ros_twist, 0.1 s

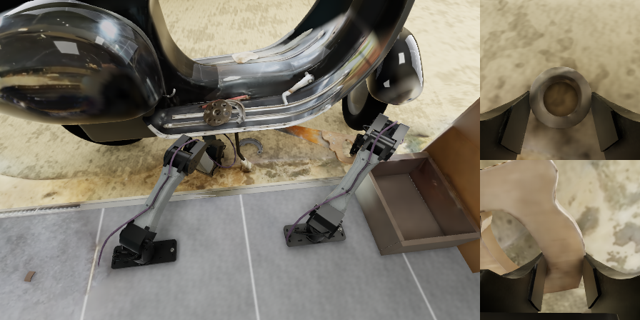R 383 -656 76, 45 -26 -86, -54 -84 -4, 44. L 528 74 33, 90 19 -40, 19 -98 -4, 76. Camera -199 -3 1023, 55 -7 -83, -12 -99 0

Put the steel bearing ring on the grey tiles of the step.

right_twist: {linear: {x: -0.092, y: 0.037, z: 0.101}, angular: {x: 0.10, y: 0.21, z: -0.27}}
right_gripper: {position: 0.000}
left_twist: {linear: {x: -0.103, y: 0.068, z: 0.019}, angular: {x: -0.14, y: -0.12, z: 0.69}}
left_gripper: {position: 0.052}
